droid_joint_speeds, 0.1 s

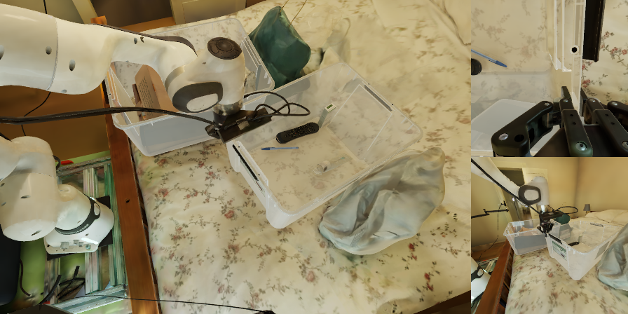R joints 5 -3 4 -132 1 129 -94, 498 85 167, 1 0 -100, -97 -24 -1, 13. Camera 401 -362 908, 12 45 -89, 97 -26 0

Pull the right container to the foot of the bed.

[-0.02, -0.40, -0.02, -0.31, 0.02, -0.08, -0.05, 1.00]
